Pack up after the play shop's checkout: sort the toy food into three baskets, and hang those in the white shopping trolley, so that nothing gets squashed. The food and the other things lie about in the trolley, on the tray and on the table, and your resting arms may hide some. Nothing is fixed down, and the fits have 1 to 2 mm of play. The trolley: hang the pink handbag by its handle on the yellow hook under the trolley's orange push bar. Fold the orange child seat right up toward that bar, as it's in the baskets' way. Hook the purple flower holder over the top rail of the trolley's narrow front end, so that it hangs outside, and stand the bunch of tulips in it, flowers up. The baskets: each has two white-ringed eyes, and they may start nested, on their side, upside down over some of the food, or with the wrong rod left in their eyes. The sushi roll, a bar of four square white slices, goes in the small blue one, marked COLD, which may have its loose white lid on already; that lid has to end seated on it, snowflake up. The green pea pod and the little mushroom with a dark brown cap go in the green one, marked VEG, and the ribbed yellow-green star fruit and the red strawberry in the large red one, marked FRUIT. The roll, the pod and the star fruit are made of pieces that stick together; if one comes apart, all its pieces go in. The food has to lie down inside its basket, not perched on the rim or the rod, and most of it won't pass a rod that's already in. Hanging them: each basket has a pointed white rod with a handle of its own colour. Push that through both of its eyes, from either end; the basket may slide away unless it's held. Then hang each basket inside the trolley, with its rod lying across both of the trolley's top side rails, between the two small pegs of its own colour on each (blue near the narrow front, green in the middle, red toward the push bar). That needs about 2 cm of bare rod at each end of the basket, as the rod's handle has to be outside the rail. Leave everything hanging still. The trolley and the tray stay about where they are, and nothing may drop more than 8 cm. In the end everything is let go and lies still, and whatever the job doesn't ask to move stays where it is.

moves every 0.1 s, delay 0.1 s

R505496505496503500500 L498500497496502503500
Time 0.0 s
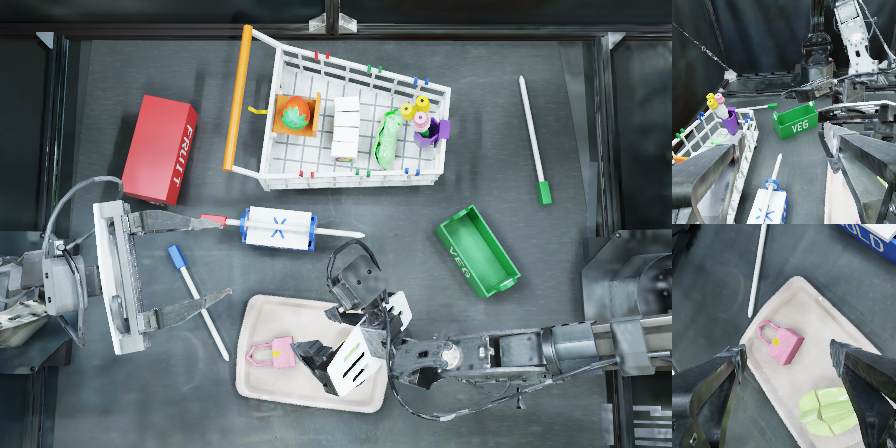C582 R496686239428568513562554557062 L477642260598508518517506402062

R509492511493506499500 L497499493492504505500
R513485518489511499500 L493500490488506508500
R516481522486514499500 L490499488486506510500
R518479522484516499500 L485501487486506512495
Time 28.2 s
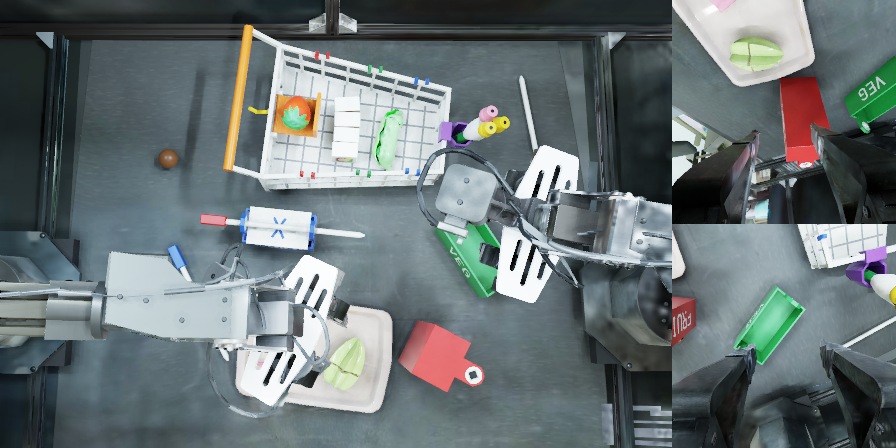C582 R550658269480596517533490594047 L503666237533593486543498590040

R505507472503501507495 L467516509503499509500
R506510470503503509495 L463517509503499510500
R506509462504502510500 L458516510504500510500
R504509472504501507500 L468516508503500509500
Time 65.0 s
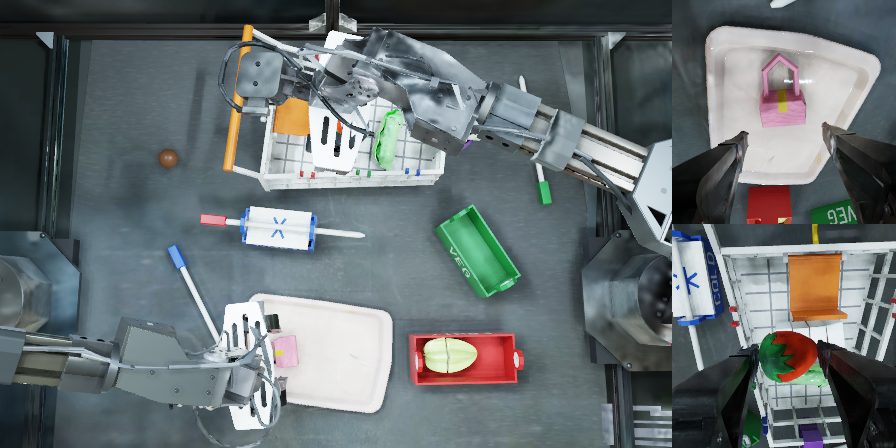C582 R501668302476597504513499599043 L486698230518598502489500599058

R523512469499498495500
R527512465500498495500
R519510471500497496500
R520512471500497495500
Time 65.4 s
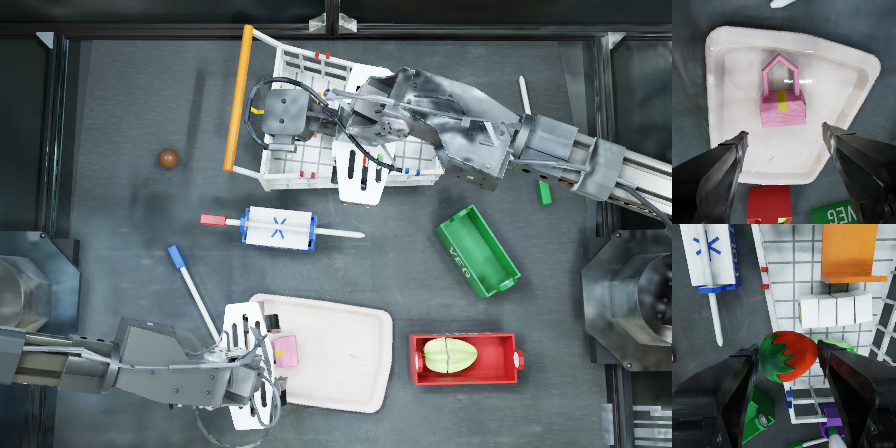C582 R509669292478598504511498599043 L486698230518598502489500599058

R524514470499498495500
R527515465499497495500
R520513472500497495500
R520514472500497495500
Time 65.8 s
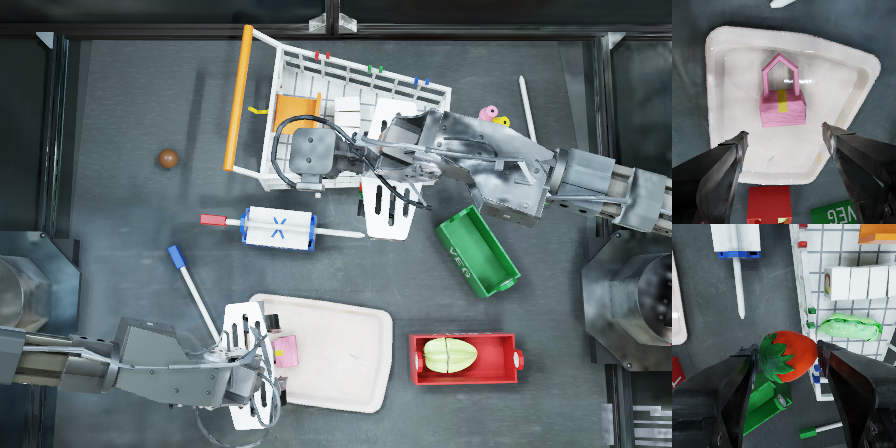C582 R516669283480598503509498600043 L486698230518598502489500599058

R524516469500497494500
R527516465499497494500
R521515472499497495500
R521515473500497495500
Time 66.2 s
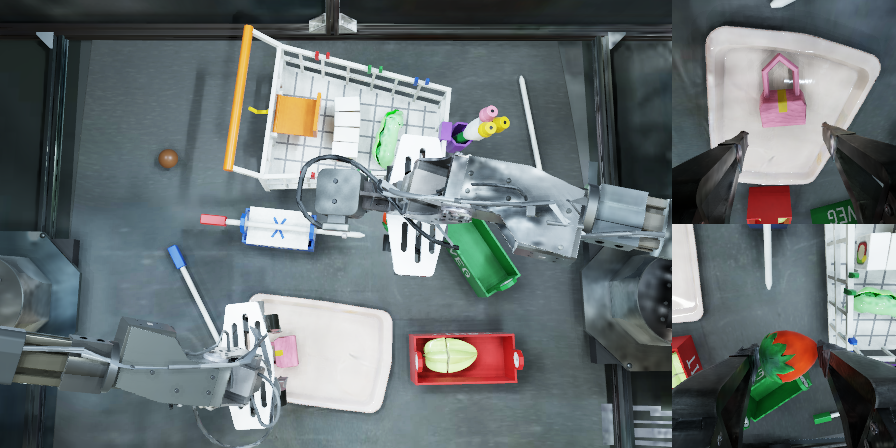C582 R524671274483599503507498600043 L486698230518598502489500599058

R525517471500498494500
R528517466500497494500
R521516473500497494500
R522517474500497494500
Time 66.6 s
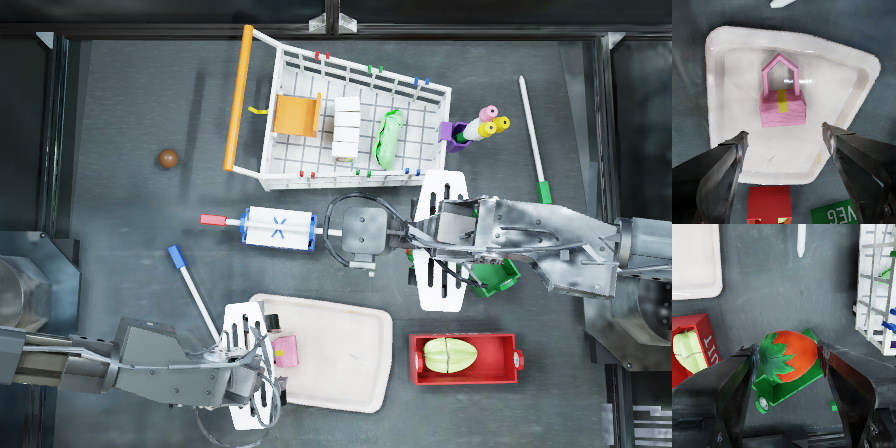C582 R531672264485599502506499600043 L486698230518598502489500599058

R525518472500497494500
R529519467500496494500
R522517474500497494500
R522517474500497494500
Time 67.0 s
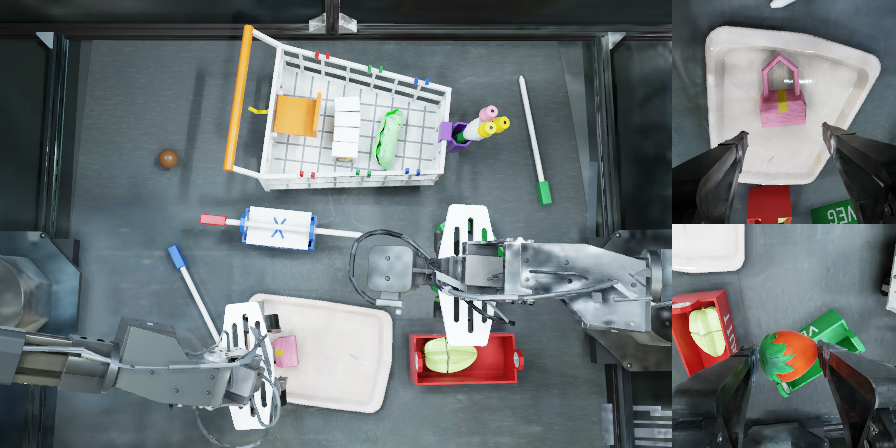C582 R539674255487599501504499600043 L486698230518598502489500599058

R526519473500497493500
R529520468500496493500
R523518475500497493500
R523519475501497493500
